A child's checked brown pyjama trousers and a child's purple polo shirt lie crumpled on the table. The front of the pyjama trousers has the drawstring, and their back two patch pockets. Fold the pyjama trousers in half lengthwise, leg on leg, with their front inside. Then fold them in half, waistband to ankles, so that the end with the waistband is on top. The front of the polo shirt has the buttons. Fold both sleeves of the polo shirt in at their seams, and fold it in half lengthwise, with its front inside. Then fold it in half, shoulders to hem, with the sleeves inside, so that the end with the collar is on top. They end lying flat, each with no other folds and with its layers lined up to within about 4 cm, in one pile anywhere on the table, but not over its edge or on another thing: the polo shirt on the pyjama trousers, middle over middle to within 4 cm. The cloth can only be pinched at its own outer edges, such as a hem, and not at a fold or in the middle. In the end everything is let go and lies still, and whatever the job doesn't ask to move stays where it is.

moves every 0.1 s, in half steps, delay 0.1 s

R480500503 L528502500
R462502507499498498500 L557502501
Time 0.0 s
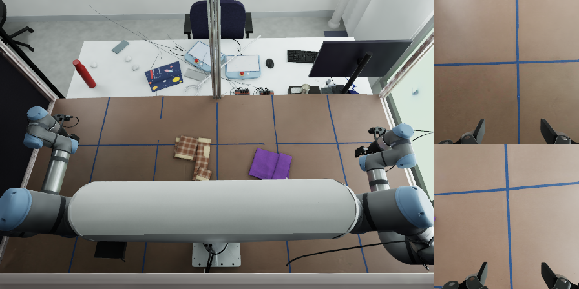C565 R698840389490599503599510495087 L282838410503600495600497497088

R426504513499498496494 L607504502501498502494
R397504519498496494494 L648506502504498502494
R377504522499496493490 L679508500504498502491
R364504525499496493490 L696508499
R356504526499496493489 L706510498504498502490
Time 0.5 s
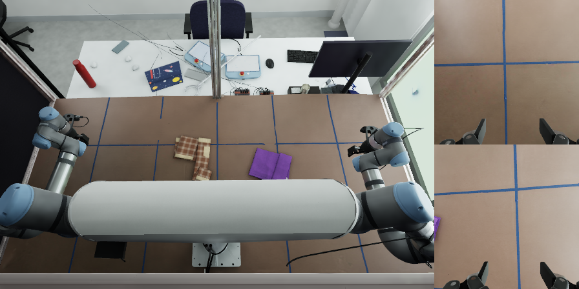C565 R686841391493600502600508496081 L301839410502600496600498498082

R351504525498496491493 L711510497504498502493
R347504520498494491490 L712510499504498502490
R346504516498494491493 L714508498504496502492
R344506507498494491490 L716508501504498502490
R341506500499496493492 L716508501504498502492
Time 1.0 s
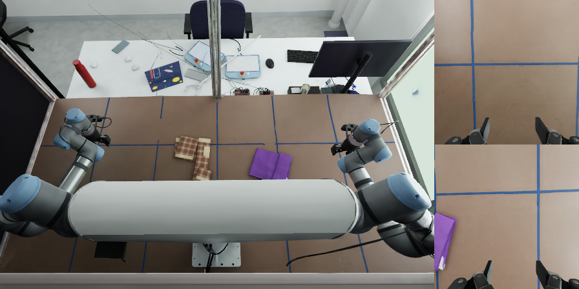C565 R664842394497600500600503498073 L332840410501600498600499499073

R343506493499496493491 L716508501504498502491
R345504486499498496493 L716508501503498503494
R350504477500498497491 L716508498501498502492
R354504471499498498494 L716508498501500502494
R356504464500498500492 L716508498500500500492
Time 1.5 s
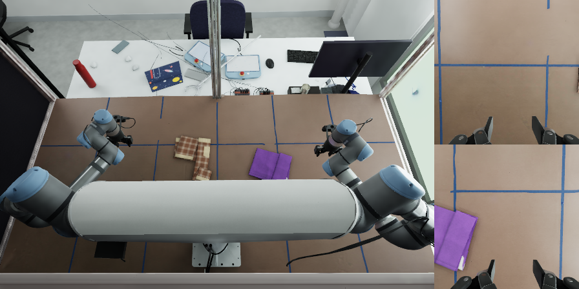C565 R641843393500600500600500500064 L364842410500600499600500500064

R355504460500500500494 L716508498500500500494
R354504453500500500492 L716508498502500499492
R353504448500500500494 L716508498502500499494
R351504443500500500492 L716508498502500499492
R352504440500500500494 L716508498500500500494
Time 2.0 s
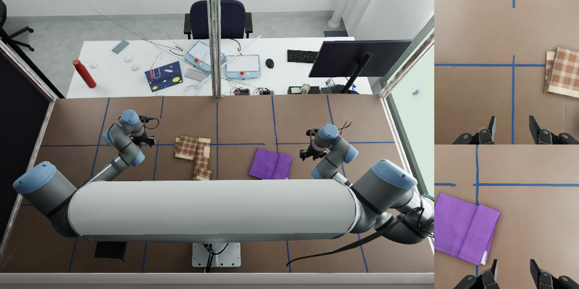C565 R619844386500600500600500500056 L396843410500600500600500500057

R351504435500500500492 L715510499500500500492
R351504435501500502494 L715510499500500500493
R349504434501500502492 L715510499500500500492
R349504434501500502493 L716508498500500500494
R370504443500500500494 L688508498500500500494
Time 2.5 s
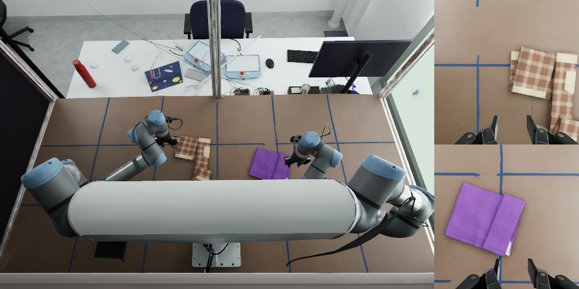C565 R597845377500600500600500500048 L428845411500600500600500500048

R389502451 L660506498500500500495
R424502466 L611504498
R451500478 L568502499
R473498488 L538502500
R485498494 L520500499
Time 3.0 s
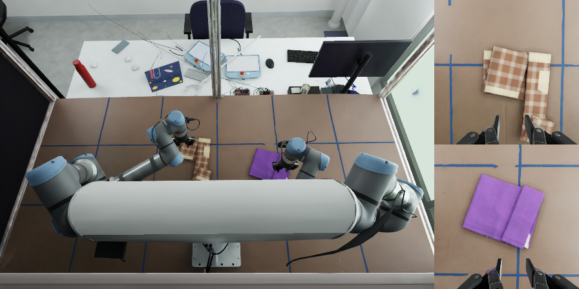C565 R584846371500600500600500500044 L447845410500600500600500500044

R493498498 L510500500
R496498498 L504500499
hold
hold
hold
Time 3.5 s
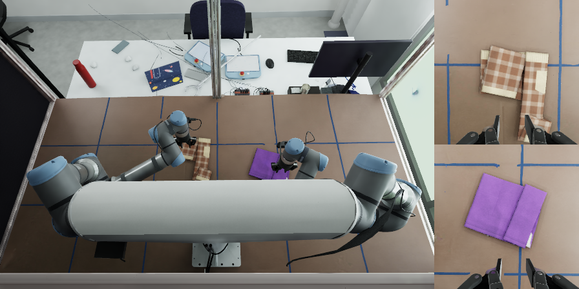C565 R583845371500600500600500500044 L448845410500600500600500500044

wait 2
L510510515500520500500
L519520531500542500500
L536538558500578500500
L551550580500608500500
L559560596500632500500
L565566607500646500500
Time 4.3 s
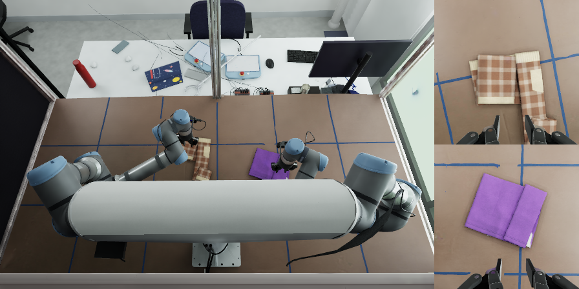C565 R583845371500600500600500500044 L453850417500600500594500467044

L569568614500652500500
L570570616500656500500
L571572617500656500500
L571572617500656500500
L561562602502636499500
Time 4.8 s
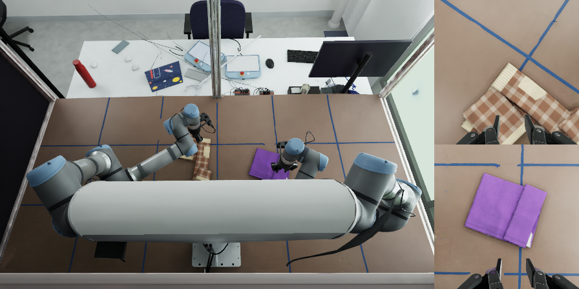C565 R583845371500600500600500500044 L463862434499600499542500409044

L552550587502616499500
L535532559502580499500
L521518539500550500500
L510508522500526500500
L506502513500512500500
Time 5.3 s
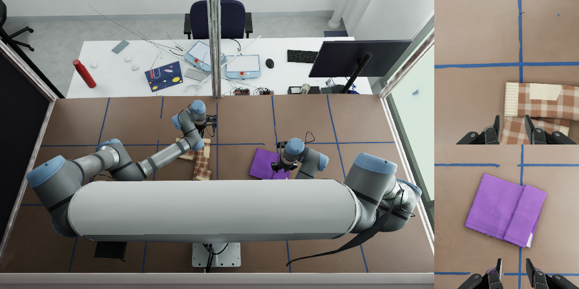C565 R583845371500600500600500500044 L470868443500600500495500400044

L502498509
L501498507
L499496506
L500498503
hold
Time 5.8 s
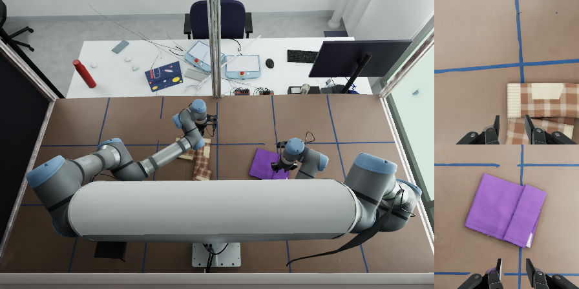C565 R583845371500600500600500500044 L470868445500600500492500400044

hold
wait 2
L499514498
L499530498
L499556498
L499580498
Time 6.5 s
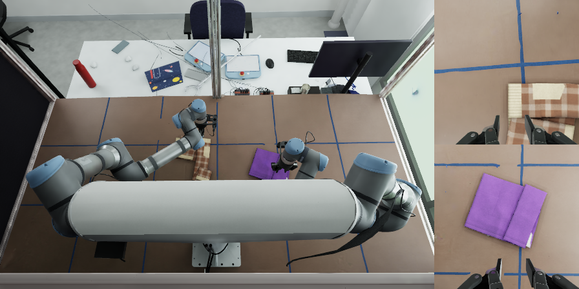C565 R583845371500600500600500500044 L470869445500600500493500400044

L502586496
L503582495
L503568495
L503554495
L502536496
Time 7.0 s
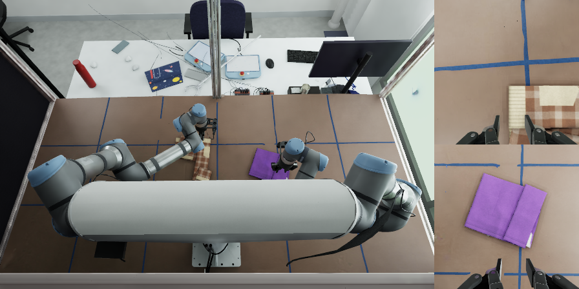C565 R583845371500600500600500500044 L469881445500600500493500400044

L502522496
L502514496
L502508496
L503506495
L503504495
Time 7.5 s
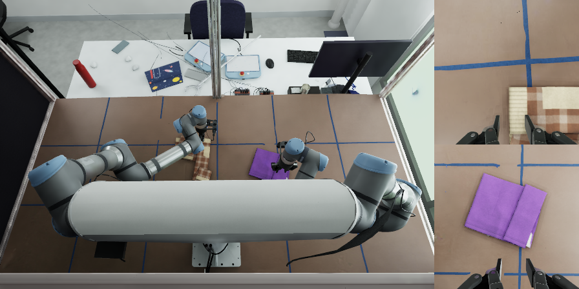C565 R583845371500600500600500500044 L469883445500600500493500400044

L505504496
L503502497
hold
hold
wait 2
L498500501500500500460
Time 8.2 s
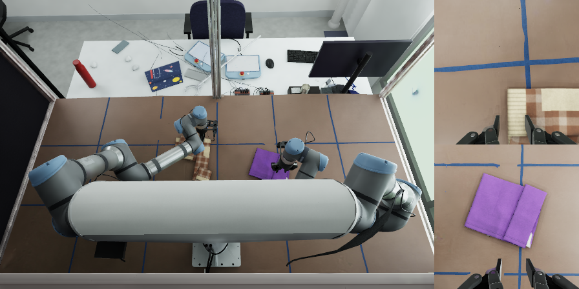C565 R583845371500600500600500500044 L470883444500600500493500400044

L498500501500500500460
L498500501500500500460
hold
L498500501500500500465
L498500501500500500481
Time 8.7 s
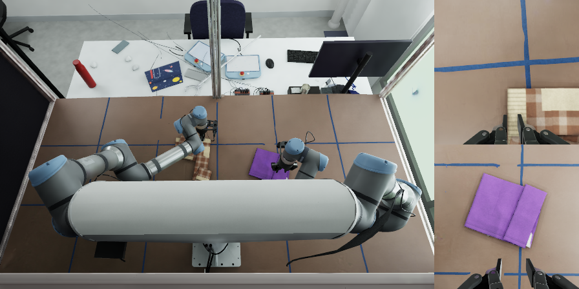C565 R583845371500600500600500500044 L470883444500600500493500400011

L500500500500500500489
L500500500500500500489
L500500500500500500489
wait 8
L490474500500498503490
L477448500499494506490
L459400500500490510490
L439364500500486516490
L428336499499482518490
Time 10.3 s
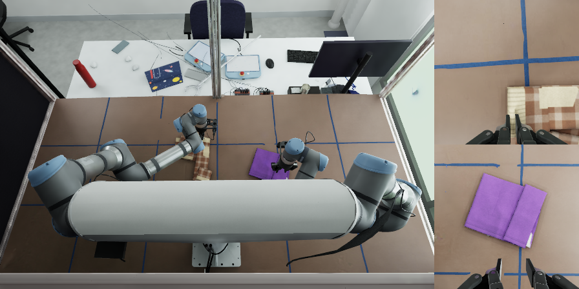C565 R583845371500600500600500500044 L467876444497600500495500400011

L422318499499482521490
L416310498499480521490
L413306498499480521490
L408306497499480521490
L405308497500478523490
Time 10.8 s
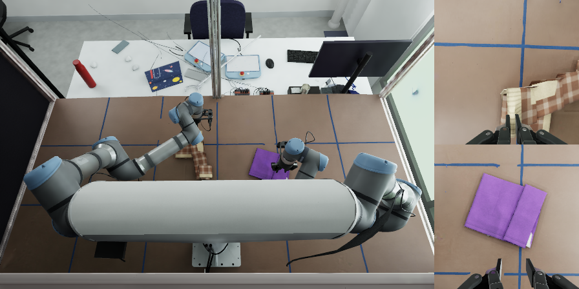C565 R583845371500600500600500500044 L456849445486599498505499400011

L399310496499476521490
L399310496499474518490
L392314497497470515490
L388316495496468514490
L384320496494468512490
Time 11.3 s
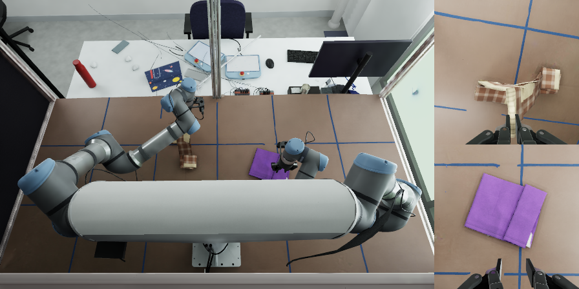C565 R583845371500600500600500500044 L440821444477597495519499402011

L380322494494466512490
L377324496494466512490
L375326495494466512490
L374326496494466512490
L373326495496466511490
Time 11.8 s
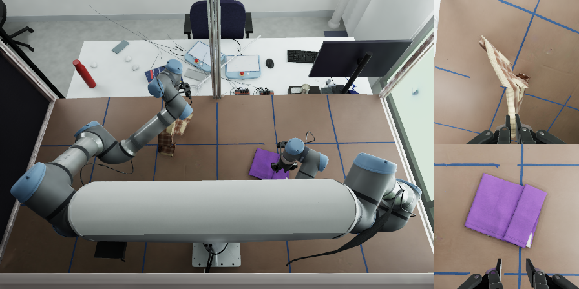C565 R583845371500600500600500500044 L422795444472595487536498407011

L373326495496466511490
L374326493496466511490
L373330495494466512490
L370334494494466512490
L361344493494466512490
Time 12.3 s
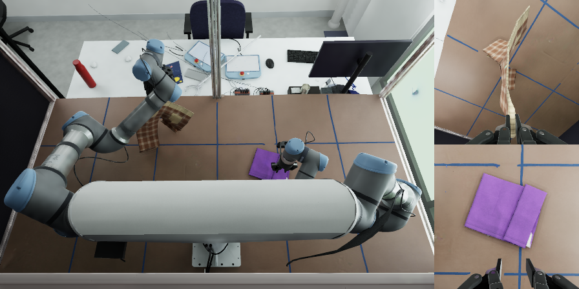C565 R583845371500600500600500500044 L403769444469593480552498414011

L354354494494466512490
L344368494496468511490
L337382495498470507490
L327398495498474504490
L319412494500474503490
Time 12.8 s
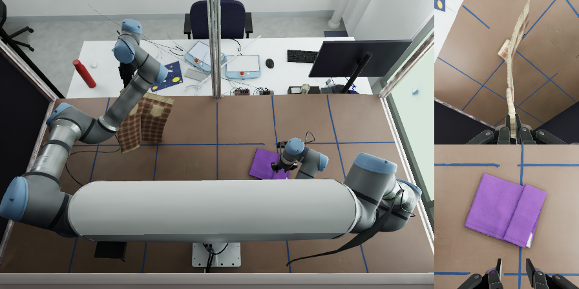C565 R583845371500600500600500500044 L381749443468591473565500424011

L306426494498476501490
L297438494500476500490
L294444493500476500490
L292448493500476500490
L292450493500476500490
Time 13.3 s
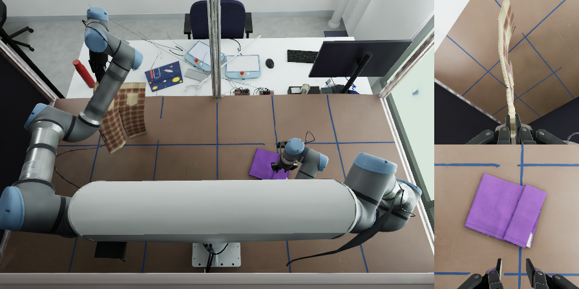C565 R583845371500600500600500500044 L352739443472591469574500433011

L290450494500478500490
L317458493500480500490
L344464494500484500490
L391476495500488500490
L431486497500492500490
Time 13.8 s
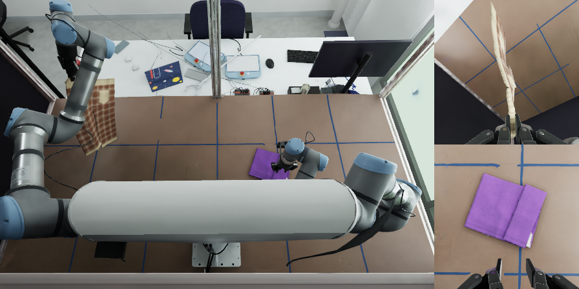C565 R583845371500600500600500500044 L325732442475591466580500441011

L461492496
L479496496
L488498497
L493500498
hold
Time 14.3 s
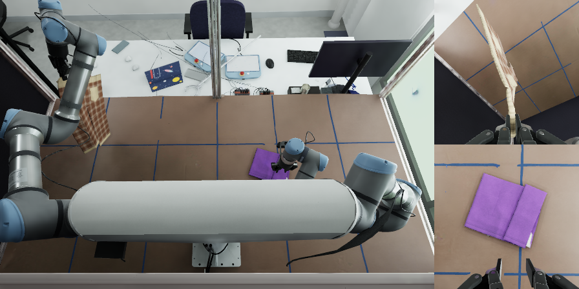C565 R583845371500600500600500500044 L320731442476591466582500442011

hold
hold
hold
hold
hold
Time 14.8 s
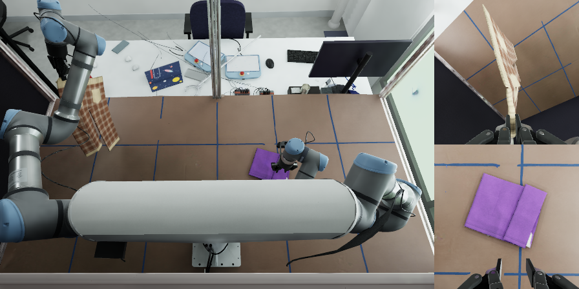C565 R583845371500600500600500500044 L320731442476591466582500442011

hold
hold
hold
hold
hold
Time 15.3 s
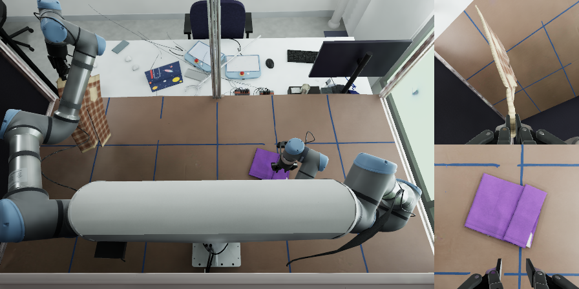C565 R583845371500600500600500500044 L320731442476591466582500442011

hold
hold
hold
hold
hold
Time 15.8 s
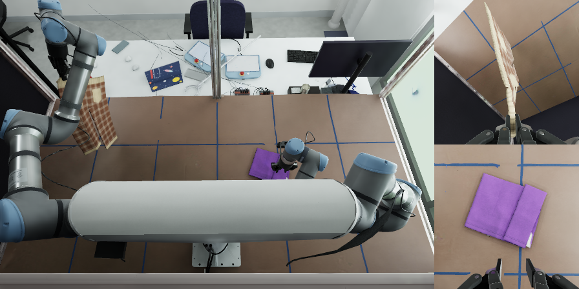C565 R583845371500600500600500500044 L320731442476591466582500442011

hold
hold
hold
hold
hold
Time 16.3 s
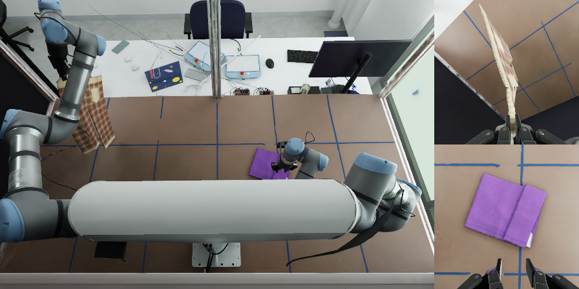C565 R583845371500600500600500500044 L320731442476591466582500442011

hold
hold
hold
hold
hold
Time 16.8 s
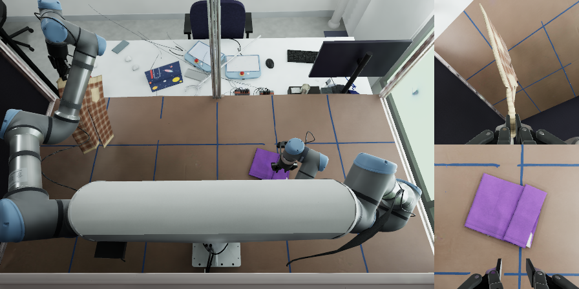C565 R583845371500600500600500500044 L320731442476591466582500442011

hold
hold
hold
hold
hold
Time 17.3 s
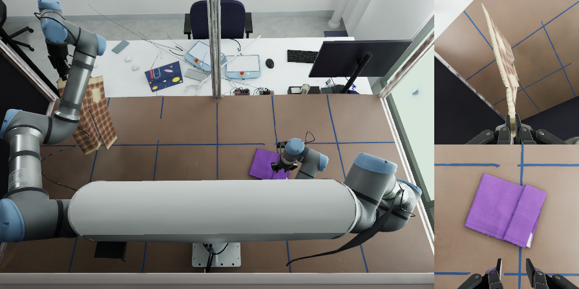C565 R583845371500600500600500500044 L320731442476591466582500442011

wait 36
L510506497
L522514492
L540524486
L556538481
L568546476
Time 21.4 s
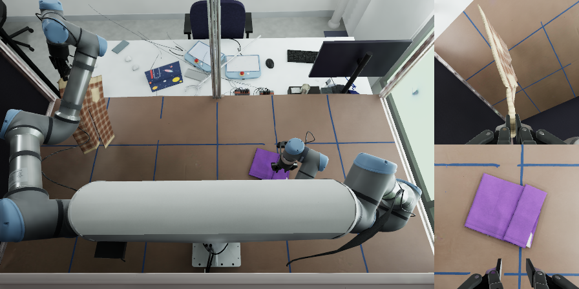C565 R583845371500600500600500500044 L323732441476591466582500442011

L576550473
L579554470
L580554469
L580554469
L583554469
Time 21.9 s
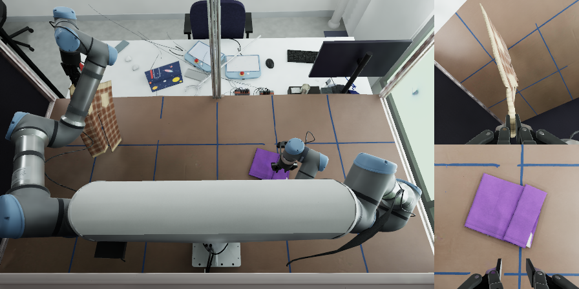C565 R583845371500600500600500500044 L334739437476591466582500442011

L583554469
L583554469
L585556468
L586558467
L598566462502498499490
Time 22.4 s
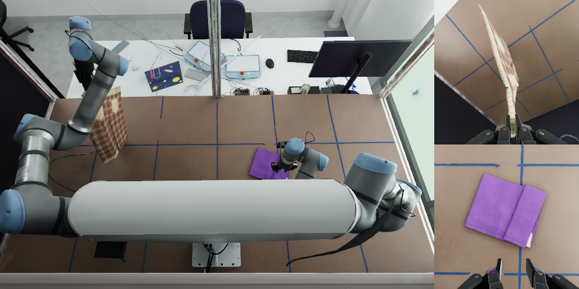C565 R583845371500600500600500500044 L346747432476591466582500442011

L610574458
L620582455505496496490
L628586451505496496490
L632588450506496495490
L634588449506496495490
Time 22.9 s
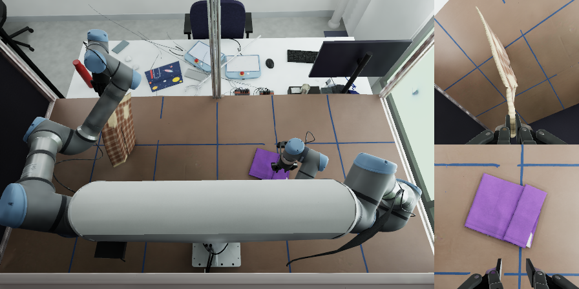C565 R583845371500600500600500500044 L363758426477592468583501444011

L634588449506496495490
L634588449506496495490
L634590449507496497490
L634590449506496498490
L634590449506496498490
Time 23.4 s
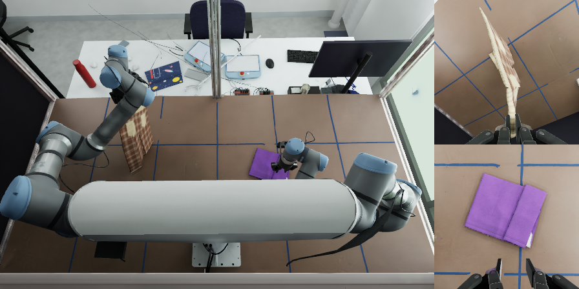C565 R583845371500600500600500500044 L383770419480593471584501445011

L634590449505494496490
L634588449506494495490
L635588448506494495490
L634588446506496495490
L634588446506496495490
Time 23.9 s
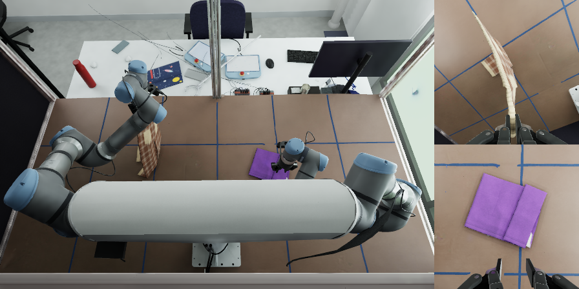C565 R583845371500600500600500500044 L403783412482595473585501448011

L634588446506496495490
L634588446506496495490
L632590448506496495490
L632590448507496497490
L631592449510494500490
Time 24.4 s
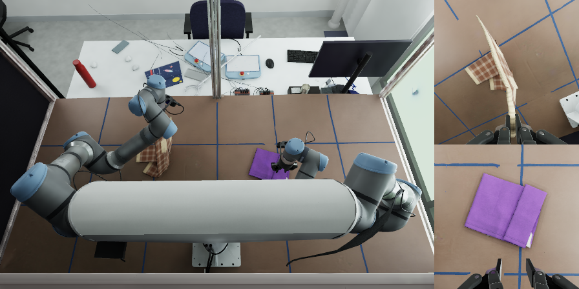C565 R583845371500600500600500500044 L423796404485596477586501450011

L629594450514494502490
L628598451517494505490
L625600451519494508490
L623602452522494508490
L623602452522494508490
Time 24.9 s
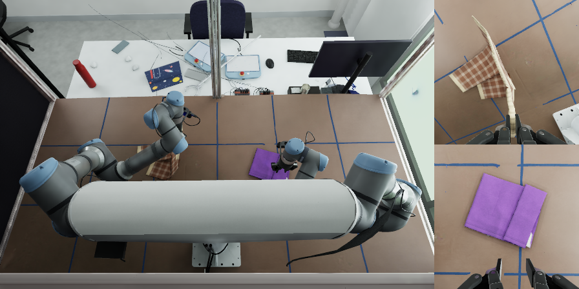C565 R583845371500600500600500500044 L441810398483597484588507453011

L625602454523494510490
L625604454523492510490
L625604454523492510490
L625604454523492510490
L625604454523492510490
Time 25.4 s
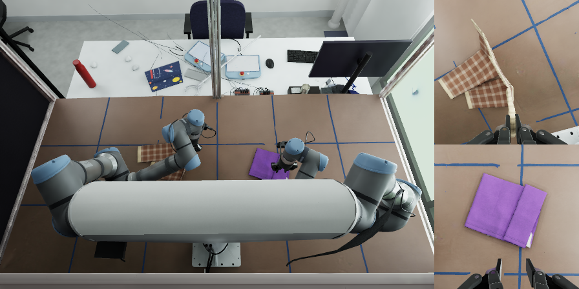C565 R583845371500600500600500500044 L459826391479598495589517457011

L625604454525494508490
L623604452525494508490
L623604452525494508490
L617602454522494511490
L610598455518496513490
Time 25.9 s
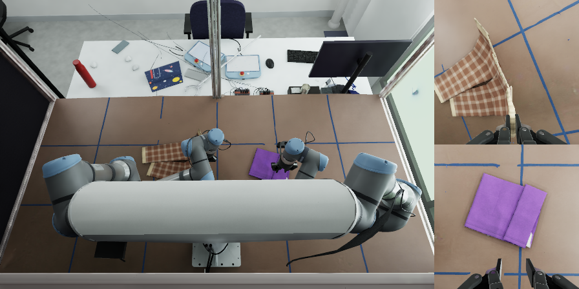C565 R583845371500600500600500500044 L477841385474596506589527463011

L600594458517496517490
L591588463515498522490
L585586465512500524490
L581584466511500527490
L579584467511500527490
